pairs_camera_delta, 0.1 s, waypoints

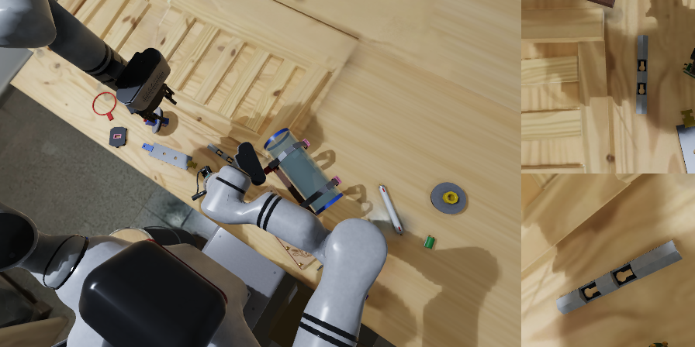R -144 23 749, -28 -1 96, 42 90 14, 26. L -226 -153 624, 18 16 97, -55 84 -3, 45. Camera 763, -10 -20 -97

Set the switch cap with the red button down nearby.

R: position x=-2 y=-3 z=-1 rotation rx=+0.2 ry=-0.3 rz=-0.2 grip=+1 | L: position x=-28 y=-4 z=+23 rotation rx=-1.6 ry=-1.4 rz=-5.7 grip=+1
